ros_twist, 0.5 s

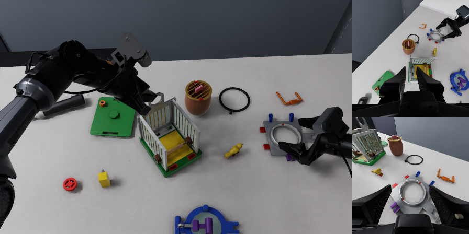R 403 -320 48, 62 61 -50, 69 -73 -4, 96. L 447 52 191, 33 -57 -75, -87 -50 0, 25. Camera -8 16 719, 59 -4 -81, -6 -100 0

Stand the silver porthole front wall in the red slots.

right_twist: {linear: {x: 0.013, y: 0.015, z: -0.025}, angular: {x: 0.00, y: 0.00, z: 0.00}}
right_gripper: {position: 0.097}
left_twist: {linear: {x: 0.000, y: 0.000, z: 0.000}, angular: {x: 0.00, y: 0.00, z: 0.00}}
left_gripper: {position: 0.025}
